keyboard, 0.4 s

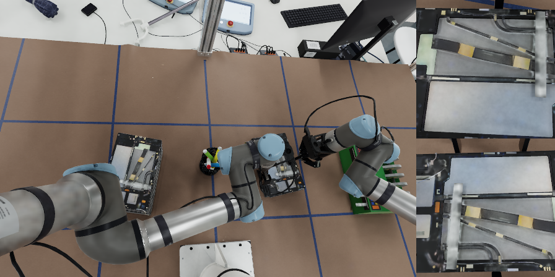R 530 915 308, -24 97 -5, -24 0 97, 0. L 363 932 264, 24 97 6, 24 0 -97, 88. Camera 980, 16 92 37, 99 -17 0

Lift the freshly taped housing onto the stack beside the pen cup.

R> a15 r31 s3 L> a17 r31 s1
